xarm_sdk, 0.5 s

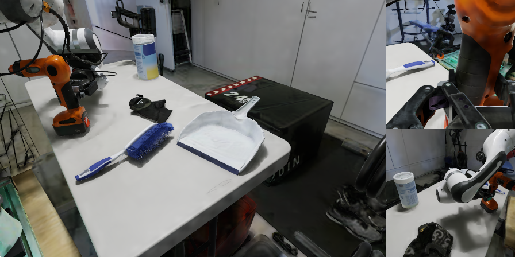R 322 197 122, -64 -76 -14, -77 64 1, 50. Camera 151 -583 450, 57 61 -55, 73 -69 -2
arm.set_servo_cartesian([321.9, 196.5, 121.7, 175.8, -82.1, -125.8])
arm.set_gripper_position(477)

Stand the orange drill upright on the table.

arm.set_servo_cartesian([327.4, 201.6, 112.1, 167.8, -83.9, -117.9])
arm.set_gripper_position(158)
